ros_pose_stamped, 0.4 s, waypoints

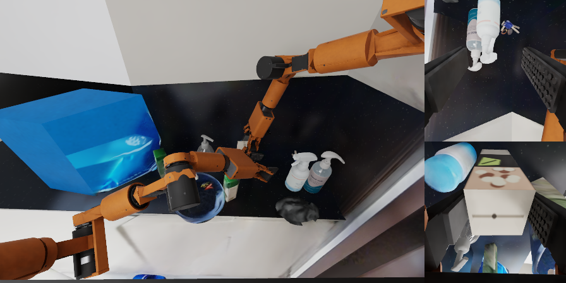R 566 -122 151, -1 25 -97, -100 -2 1, 49. L 446 -171 221, 42 -73 -54, 86 51 -3, 55. Base. Camera 57 2 701, 71 -1 -70, -1 -100 1
right_pose: {position: {x: 0.5665, y: -0.1221, z: 0.1507}, orientation: {x: -0.708, y: 0.696, z: 0.092, w: 0.085}}
right_gripper: {position: 0.0487}
left_pose: {position: {x: 0.4463, y: -0.1708, z: 0.2214}, orientation: {x: 0.427, y: 0.766, z: -0.248, w: 0.411}}
left_gripper: {position: 0.0547}
base: {forward: 0.0000, left: 0.0000, turn_left: 0.000}

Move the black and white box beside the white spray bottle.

right_pose: {position: {x: 0.5400, y: -0.1979, z: 0.1521}, orientation: {x: -0.703, y: 0.701, z: 0.087, w: 0.084}}
right_gripper: {position: 0.0463}
left_pose: {position: {x: 0.4463, y: -0.1707, z: 0.2214}, orientation: {x: 0.427, y: 0.766, z: -0.248, w: 0.411}}
left_gripper: {position: 0.0564}
base: {forward: 0.0000, left: 0.0000, turn_left: 0.002}
